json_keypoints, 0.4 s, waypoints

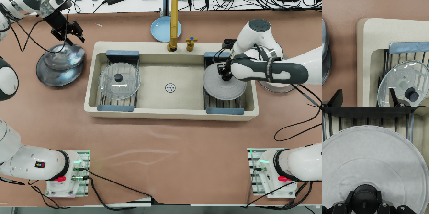R 423 -294 159, -1 0 -100, -5 -100 0, 37. L 581 461 238, -18 -32 -93, 2 -95 32, 71. Camera -38 30 1035, 32 1 -95, 0 -100 -2
{"right": {"points": [425.0, -294.7, 279.1, 424.8, -265.8, 159.2, 422.0, -322.6, 159.0]}, "left": {"points": [602.5, 499.6, 349.6, 582.1, 418.1, 252.7, 580.6, 504.0, 223.3]}}

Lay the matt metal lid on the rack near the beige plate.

{"right": {"points": [425.2, -292.9, 272.7, 423.5, -282.3, 152.8, 422.7, -302.3, 152.7]}, "left": {"points": [639.9, 539.9, 323.0, 611.1, 476.4, 215.4, 612.1, 565.4, 200.5]}}
